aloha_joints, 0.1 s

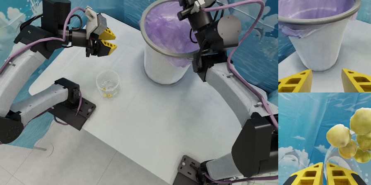R joints 39 97 72 53 -15 -11, 365 43 453, 49 74 45, 71 -64 29, 3. L joints 3 39 45 -41 49 28, 206 198 278, 58 -73 -37, -78 -62 -1, 37. Camera -99 -69 758, 35 18 -92, 49 -87 1
[0.058, 0.673, 0.784, -0.722, 0.857, 0.496, 0.39, 0.687, 1.695, 1.257, 0.922, -0.268, -0.197, 0.03]

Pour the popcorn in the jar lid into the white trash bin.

[0.058, 0.673, 0.784, -0.722, 0.857, 0.496, 0.39, 0.664, 1.709, 1.326, 0.814, -0.305, -0.471, 0.00]
